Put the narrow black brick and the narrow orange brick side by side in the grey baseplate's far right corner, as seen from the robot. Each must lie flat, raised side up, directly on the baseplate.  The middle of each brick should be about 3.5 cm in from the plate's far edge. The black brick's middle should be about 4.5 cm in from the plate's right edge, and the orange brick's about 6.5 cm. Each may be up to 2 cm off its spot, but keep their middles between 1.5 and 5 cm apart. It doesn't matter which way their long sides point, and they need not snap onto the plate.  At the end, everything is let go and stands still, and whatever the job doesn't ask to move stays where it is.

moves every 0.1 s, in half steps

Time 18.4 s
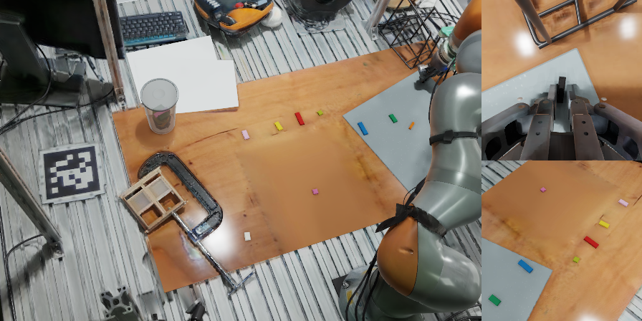C563 R700834504497598517401500484016e665719400

hold
R500490497
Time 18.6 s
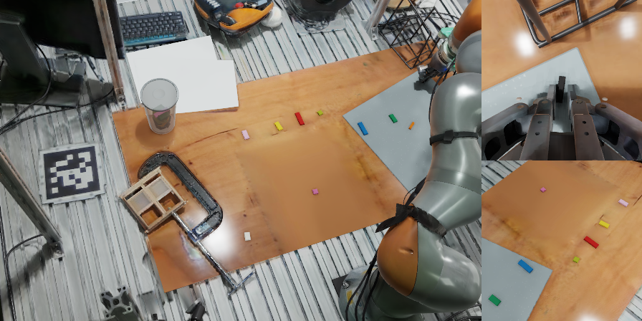C563 R700834504497598517401500484016e665719400

R501478499
R501462496500500500514
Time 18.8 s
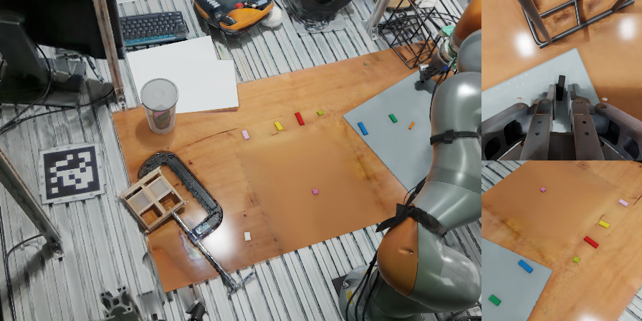C563 R700832504497598517401500484016e665718399

R501452493500500500514
R501466496500500500513
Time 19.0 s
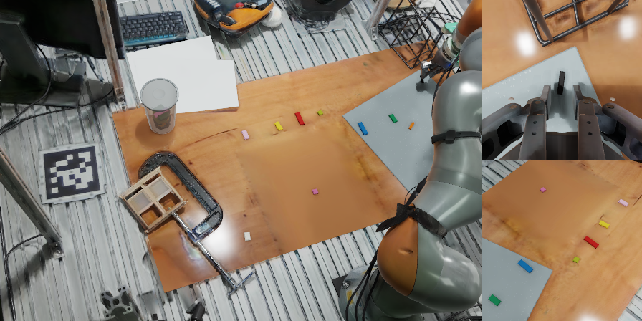C563 R700827503497598517401500484029e665715399

R501486499
hold
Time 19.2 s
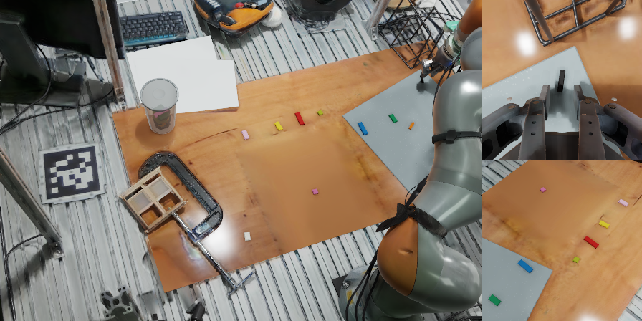C563 R700826503497598517401500484030e665715398

hold
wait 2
R499502493500504500500e499492499
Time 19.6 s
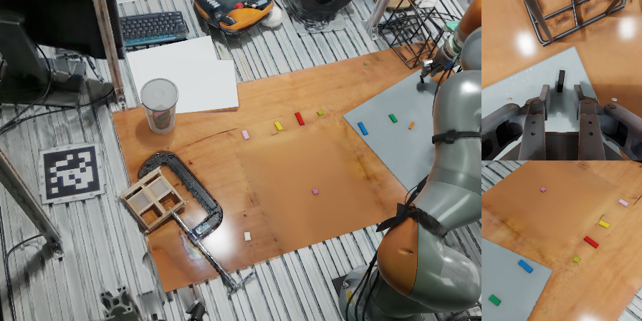C563 R700827503497598517401500484030e665714398

R493504482499512501500e496478493
R485502465494522503500e490462487
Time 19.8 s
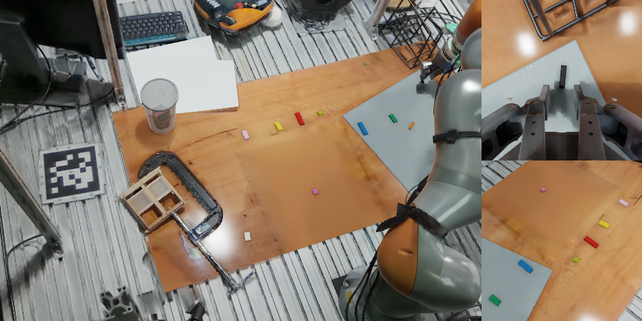C563 R700827502497599517401499488030e664713398

R475500446491532503500e485448482
R465500430490538504500e479432473
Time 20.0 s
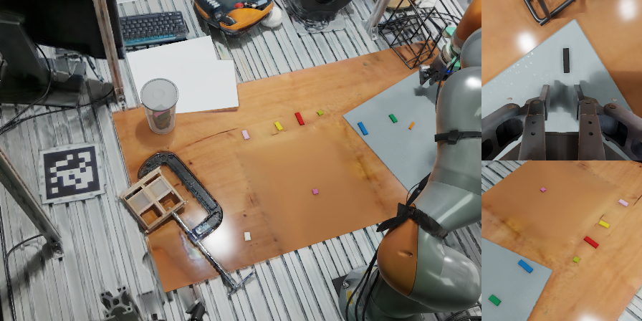C563 R697829494498599513400497505030e663707395

R457498416490542504500e475424466
R458498404489546503500e472420460
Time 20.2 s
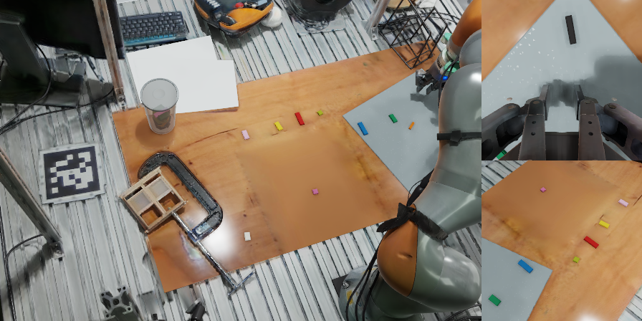C563 R693829485498600509402496522030e660700392

R454496394489544503500e471420456
R455496392490542501500e472424452
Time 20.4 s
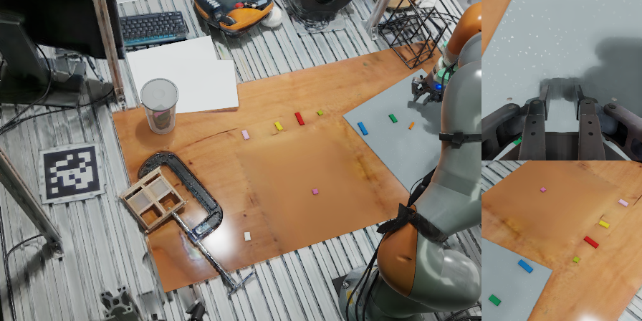C563 R689830475499600505408497538030e658693388

R458496395490538499500e473430453
R461496406493532499500e476442459
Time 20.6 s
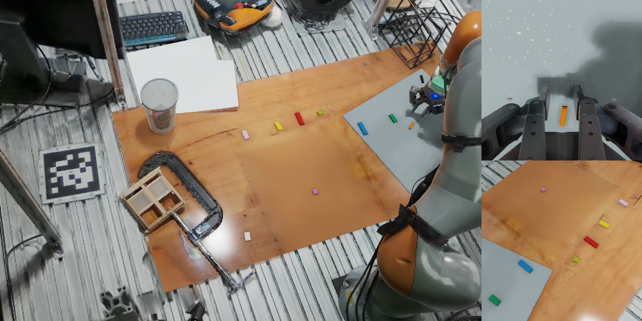C563 R685830464500600502414499551030e656687384

R467496429494524500500e480456466
R480496455496514499500e487474479
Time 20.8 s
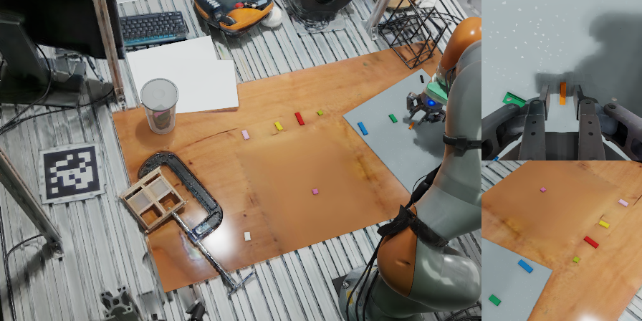C563 R682830458500600500418500558030e654683381

R492496483e494488489
R494498497
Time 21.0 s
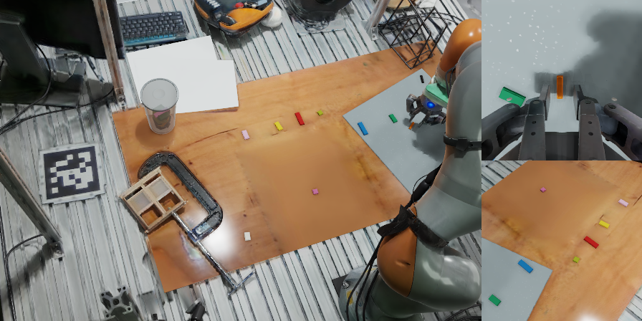C563 R682830456500600499419501558030e654682380

hold
hold
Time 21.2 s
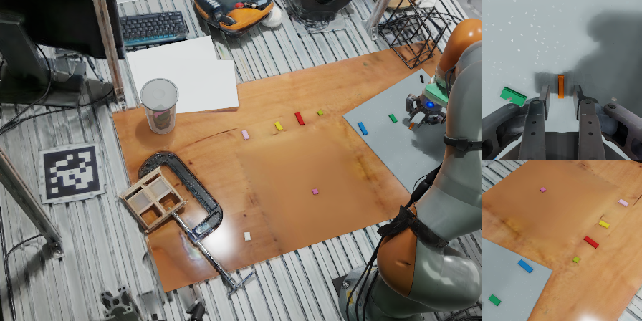C563 R682830456500600500419500558030e654682380

hold
R500508500
R500518500
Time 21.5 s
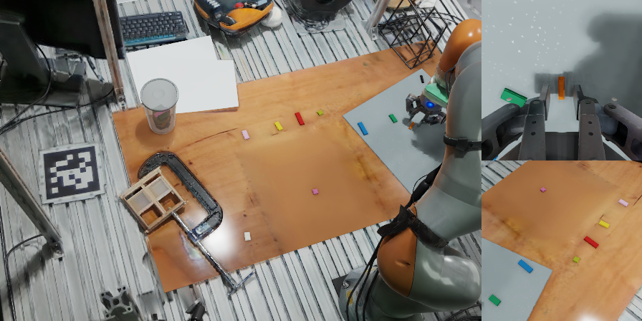C563 R682830457501600500419500558030e654682381

R499522499
R497522497
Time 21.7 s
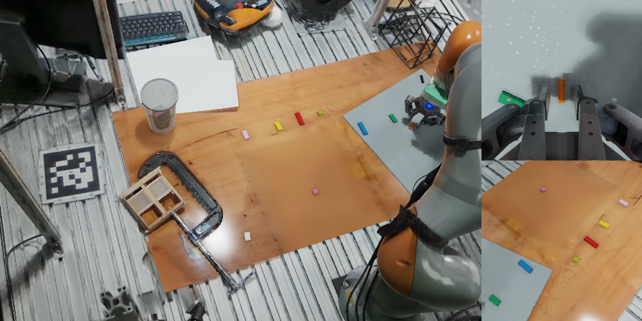C563 R682832457501600500419500558030e654683381

R497518497
R497512497
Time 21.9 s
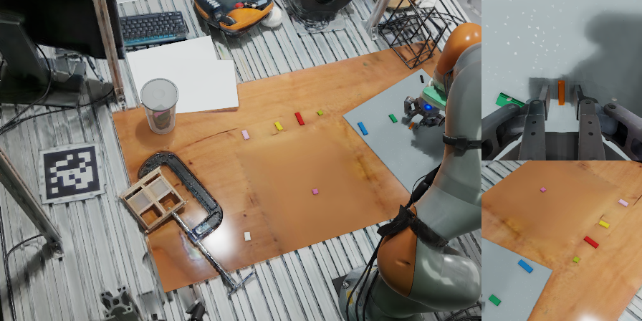C563 R682834457500600500419500558030e654683382

R497508497
R499506499500500500487
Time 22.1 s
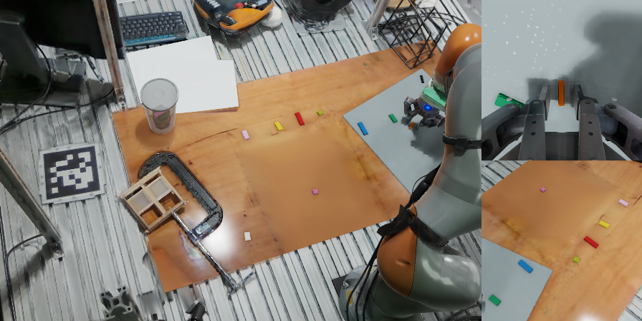C563 R682834457501600500419500558030e654684382

R499504499500500500487
R499502499500500500481
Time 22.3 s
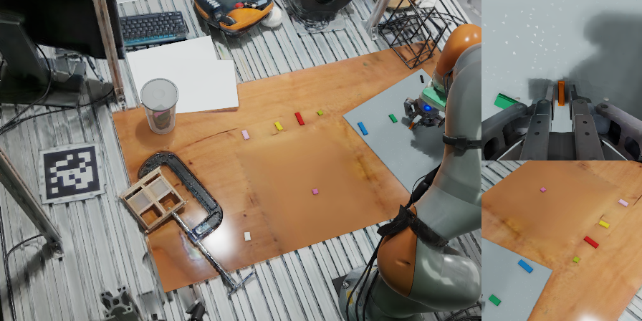C563 R682834456501600500419500558018e654684382

R499502499500500500492
R499502499500500500488
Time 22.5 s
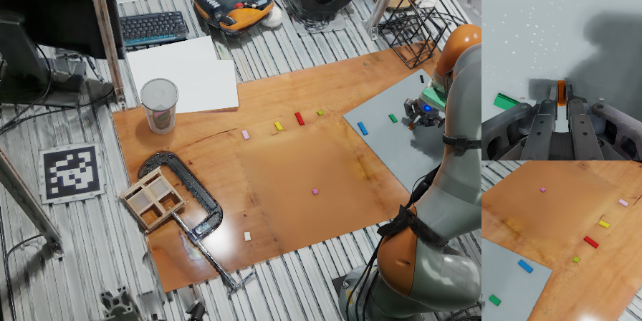C563 R682834456501600500419500558011e654684382

R500502500500500500494
R500500500500500500490
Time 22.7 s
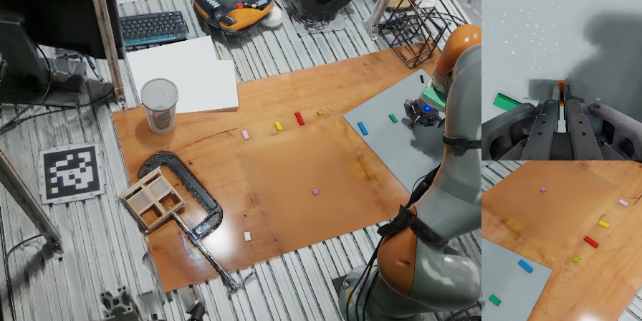C563 R682835456501600500419500559006e654684382

R500500500500500500494
R500492500500500500494
